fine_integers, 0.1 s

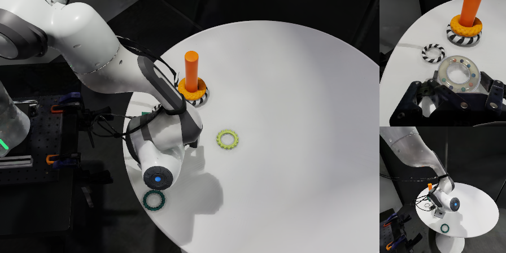R 506 -43 25, 15 75 -64, 98 -18 2, 83. Camera 494 -744 1210, 4 51 -86, 100 -8 0
50612,-4349,2493,-18763,-15760,-8877,8262

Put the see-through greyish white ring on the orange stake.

50813,-2628,10704,-18719,-15635,-8690,4238
